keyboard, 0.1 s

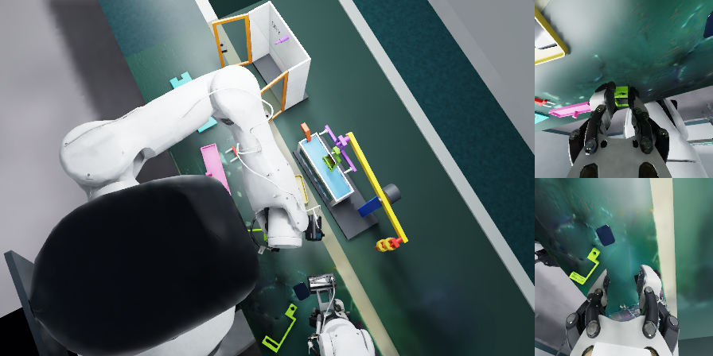R 155 1106 -96, -3 97 25, 99 0 13, 50. L 16 1140 101, -9 100 -2, 0 -2 -100, 19. Camera 1213, 0 97 23, 100 0 0

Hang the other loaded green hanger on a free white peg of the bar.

R> x1 L> d6 r10 w14 q2 l4 x19
